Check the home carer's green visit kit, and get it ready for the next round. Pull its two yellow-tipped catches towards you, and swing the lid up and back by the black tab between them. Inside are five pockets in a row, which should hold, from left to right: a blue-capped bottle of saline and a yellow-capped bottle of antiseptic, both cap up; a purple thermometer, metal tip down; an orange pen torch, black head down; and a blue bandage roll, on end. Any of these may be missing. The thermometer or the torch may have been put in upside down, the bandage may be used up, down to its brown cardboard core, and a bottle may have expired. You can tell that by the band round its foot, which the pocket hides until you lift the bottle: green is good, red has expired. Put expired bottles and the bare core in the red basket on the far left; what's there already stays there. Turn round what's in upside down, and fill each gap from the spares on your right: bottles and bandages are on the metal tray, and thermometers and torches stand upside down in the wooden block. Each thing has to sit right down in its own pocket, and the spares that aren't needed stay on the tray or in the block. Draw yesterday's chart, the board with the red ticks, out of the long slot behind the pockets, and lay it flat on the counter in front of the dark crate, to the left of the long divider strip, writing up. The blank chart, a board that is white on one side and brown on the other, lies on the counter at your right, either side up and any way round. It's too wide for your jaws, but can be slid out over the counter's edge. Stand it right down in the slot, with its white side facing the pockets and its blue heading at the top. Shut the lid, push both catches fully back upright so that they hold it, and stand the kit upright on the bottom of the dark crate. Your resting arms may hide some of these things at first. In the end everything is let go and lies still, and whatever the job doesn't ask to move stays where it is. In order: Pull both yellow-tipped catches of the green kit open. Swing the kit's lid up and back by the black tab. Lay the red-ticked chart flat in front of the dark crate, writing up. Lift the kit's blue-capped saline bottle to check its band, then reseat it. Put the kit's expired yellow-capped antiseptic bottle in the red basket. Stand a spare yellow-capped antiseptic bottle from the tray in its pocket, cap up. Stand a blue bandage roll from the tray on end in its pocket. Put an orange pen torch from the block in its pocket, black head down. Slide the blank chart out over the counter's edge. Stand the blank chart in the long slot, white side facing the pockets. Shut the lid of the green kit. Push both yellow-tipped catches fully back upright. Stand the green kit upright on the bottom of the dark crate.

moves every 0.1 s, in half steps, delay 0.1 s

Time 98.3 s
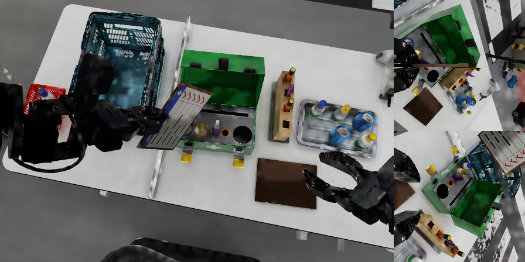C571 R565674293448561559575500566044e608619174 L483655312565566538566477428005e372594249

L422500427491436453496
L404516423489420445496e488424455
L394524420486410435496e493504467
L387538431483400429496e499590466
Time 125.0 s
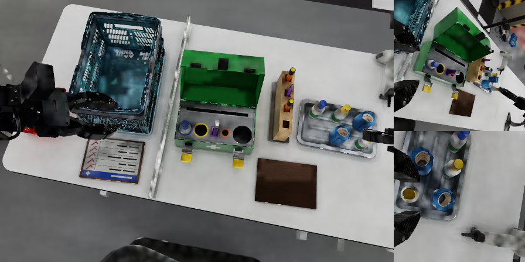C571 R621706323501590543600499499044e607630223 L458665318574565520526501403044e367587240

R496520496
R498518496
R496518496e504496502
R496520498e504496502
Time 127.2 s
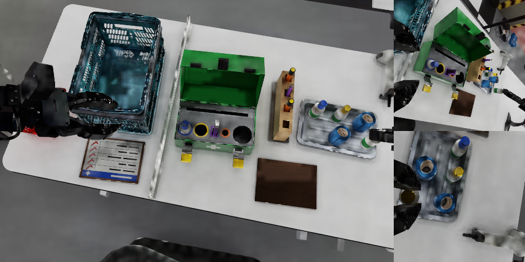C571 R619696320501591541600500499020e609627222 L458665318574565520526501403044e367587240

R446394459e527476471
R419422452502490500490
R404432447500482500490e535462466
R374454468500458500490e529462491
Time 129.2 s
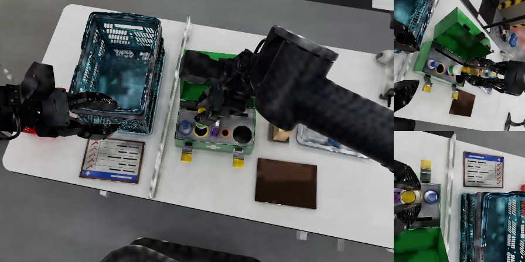C571 R503682326458590506511499599019e586607268 L458665318574565520526501403044e367587240

R502552496
R500522500
R502508500
hold
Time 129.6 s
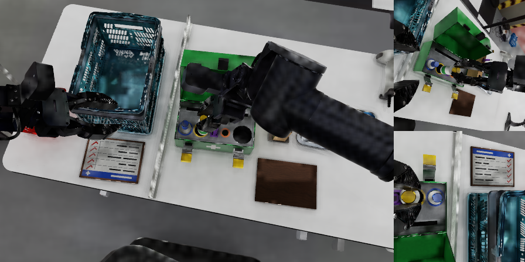C571 R503692326458591505512500599019e585611267 L458665318574565520526501403044e367587240

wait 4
R498502500
R496506500
R496508498
R496510496
R496510498
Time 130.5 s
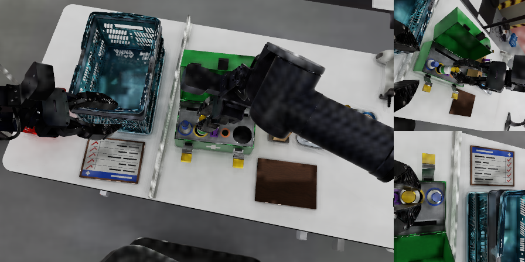C571 R503693326458591506512500599019e584612267 L458665318574565520526501403044e367587240

R498510498
R498508498
R500508498
R498506498
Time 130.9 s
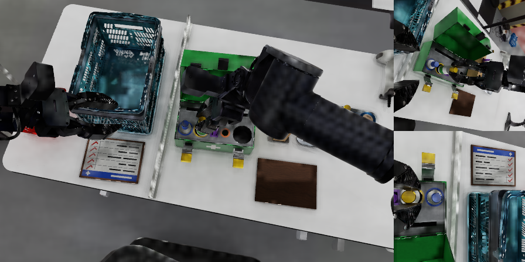C571 R503694326458591505512500599019e584612267 L458665318574565520526501403044e367587240

R498506498
R498506498
R500506498
R500506498
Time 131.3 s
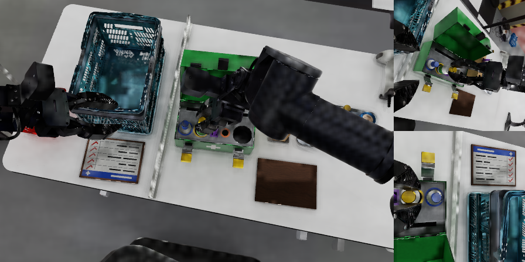C571 R503695326458590506512499599019e584613267 L458665318574565520526501403044e367587240

R500508498
R500510498
R502510496
R502512496
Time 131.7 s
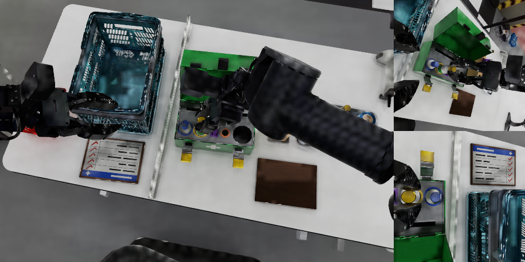C571 R502696326457590506512499599019e583613267 L458665318574565520526501403044e367587240

R504516496
R502518496
R502518498
R502514498
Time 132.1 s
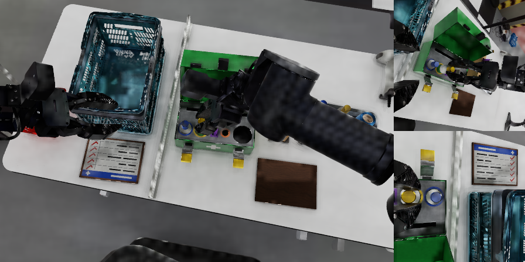C571 R502698326458590506512499599019e583614267 L458665318574565520526501403044e367587240

R502514498
R502516498
R502514498
R500514498
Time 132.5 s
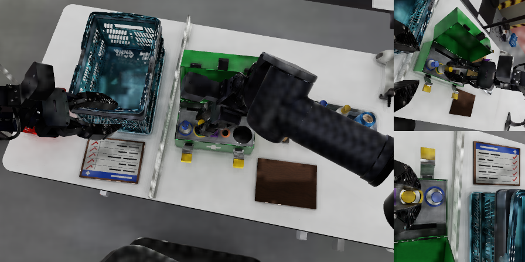C571 R502700326458590506512499599020e582615266 L458665318574565520526501403044e367587240

R500516498
R500514498
R500514498
R500514498
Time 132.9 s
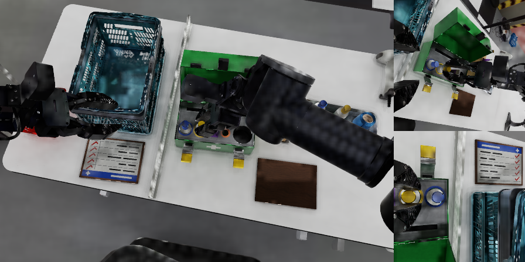C571 R502703326458590506512499599020e581616266 L458665318574565520526501403044e367587240

R500512498
R500512500
R500514500
R500512498
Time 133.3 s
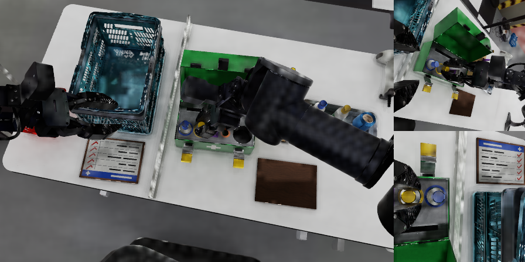C571 R502705326458590505512500599020e580617266 L458665318574565520526501403044e367587240

R500506498
hold
hold
hold
R500502498500500500514
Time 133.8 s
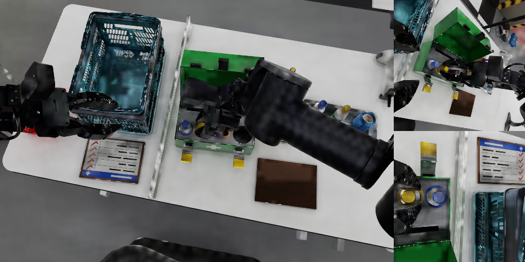C571 R502706326458591505512500599020e580617266 L458665318574565520526501403044e367587240

R500502500500500500513
R500500500500500500510
hold
hold
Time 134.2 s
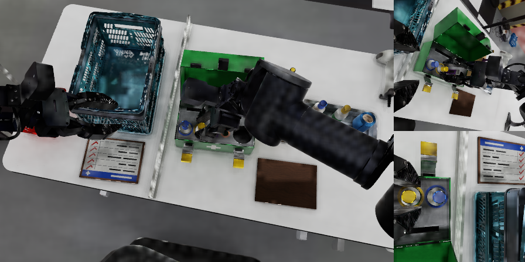C571 R502706326458591506512500599030e580617266 L458665318574565520526501403044e367587240

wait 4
R502476500
R504452500
R515410505
R526382503
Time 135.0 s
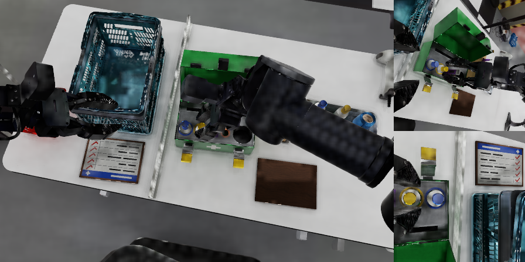C571 R503700325458591505512500599030e583614266 L458665318574565520526501403044e367587240

R575410503
R618452496
R649480487
R645480488
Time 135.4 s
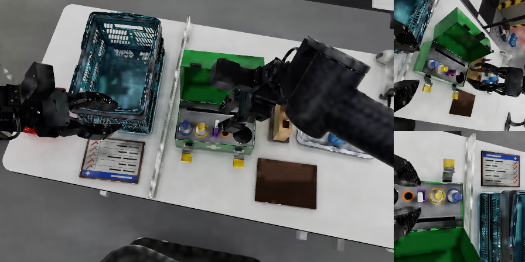C571 R520685324458590505512500599030e598606261 L458665318574565520526501403044e367587240

R638484490500508500500e575484428
R636490493500516500500e563490427
R620502496500536500536
R611510501500552500536
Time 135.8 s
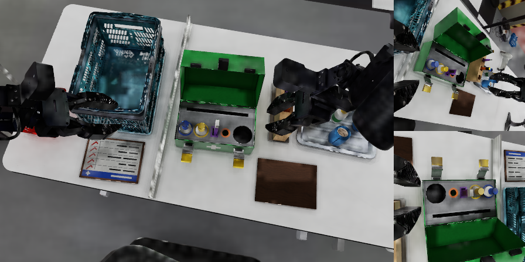C571 R549683323459590510521499598035e612602247 L458665318574565520526501403044e367587240

R600518500500562500527
R599524504500572500511
R595526505498574500500
R597526504498574500500
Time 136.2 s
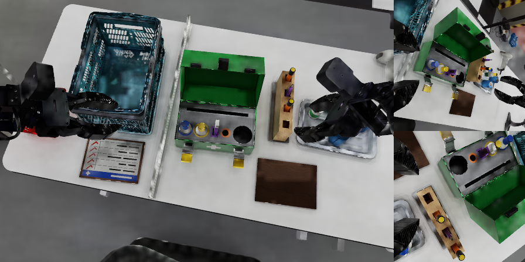C571 R569686324468590528564499577066e618603237 L458665318574565520526501403044e367587240

R601524508500574500500
R603526504500574502500
R601528504500574502500e487548469
R601530504498574500500e480554476
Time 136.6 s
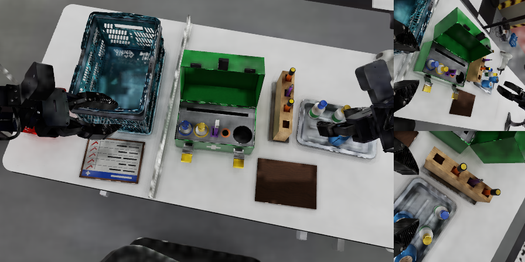C571 R589691326487590541594498533066e618609230 L458665318574565520526501403044e367587240

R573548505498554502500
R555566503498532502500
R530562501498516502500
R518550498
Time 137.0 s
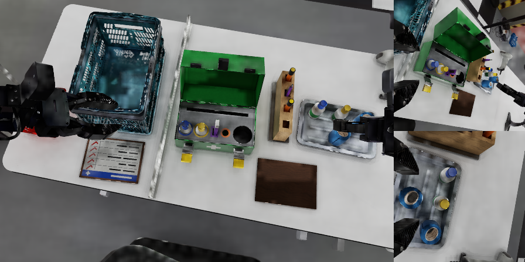C571 R603701328501590543600499500066e615617228 L458665318574565520526501403044e367587240

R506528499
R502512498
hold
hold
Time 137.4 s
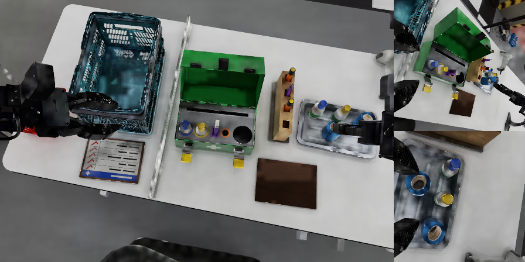C571 R605706328501591542600500499066e614619228 L458665318574565520526501403044e367587240

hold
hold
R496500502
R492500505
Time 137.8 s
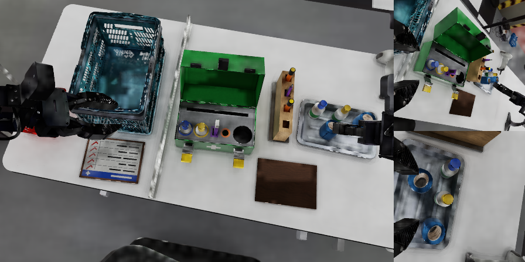C571 R604706328501591542600500499066e613619228 L458665318574565520526501403044e367587240

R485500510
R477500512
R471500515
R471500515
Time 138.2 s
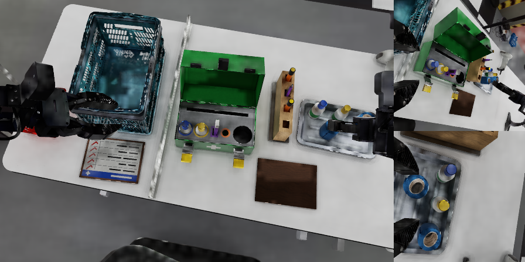C571 R601706330501590543600500499066e612620230 L458665318574565520526501403044e367587240

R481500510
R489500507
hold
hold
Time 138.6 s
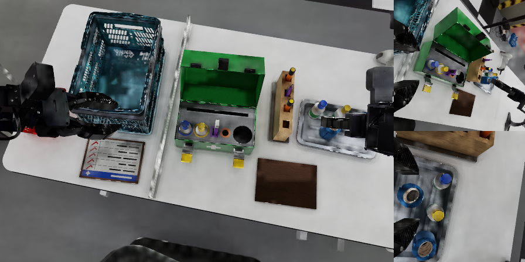C571 R597706332501590543600500499066e610621232 L458665318574565520526501403044e367587240

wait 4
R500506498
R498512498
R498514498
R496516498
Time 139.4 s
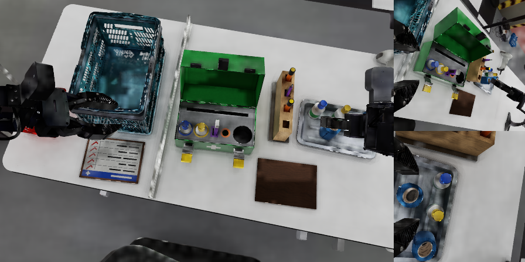C571 R597707332501590543600500499066e610622233 L458665318574565520526501403044e367587240

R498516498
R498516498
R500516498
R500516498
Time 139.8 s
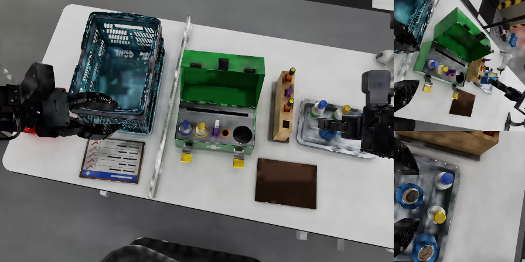C571 R597710332501591543600500499066e609623233 L458665318574565520526501403044e367587240

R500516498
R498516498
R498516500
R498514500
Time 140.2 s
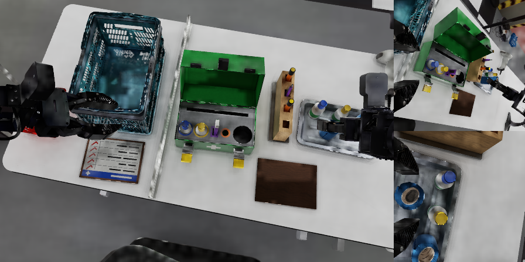C571 R597713332501591542600500499066e608623233 L458665318574565520526501403044e367587240

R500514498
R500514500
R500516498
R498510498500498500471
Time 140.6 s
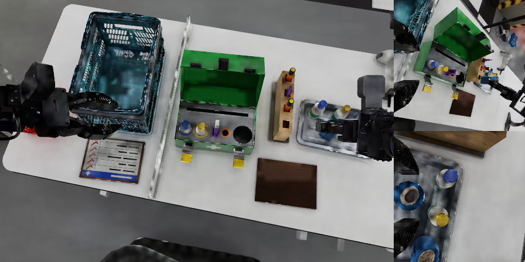C571 R597715332501591543600500499066e607624233 L458665318574565520526501403044e367587240

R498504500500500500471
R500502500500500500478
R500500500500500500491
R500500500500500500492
